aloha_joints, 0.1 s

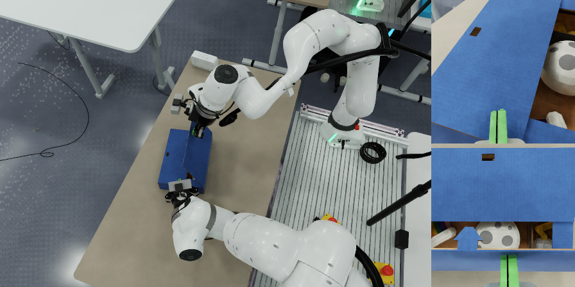R joints 0 21 44 -93 -26 123 42, 576 14 210, 34 8 -94, 21 -98 -1, 0. L joints 31 12 -44 -131 -103 145 141, 587 174 78, 48 -76 -45, -85 -53 0, 0. Camera 305 570 1169, 16 -48 -86, -95 -32 0
[0.549, 0.215, -0.774, -2.290, -1.799, 2.525, 2.464, 0.00, 0.003, 0.369, 0.770, -1.621, -0.456, 2.155, 0.731, 0.00]

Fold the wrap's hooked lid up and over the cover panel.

[0.578, 0.158, -0.755, -2.326, -1.752, 2.478, 2.417, 0.00, 0.061, 0.468, 0.737, -1.496, -0.496, 2.082, 0.723, 0.00]
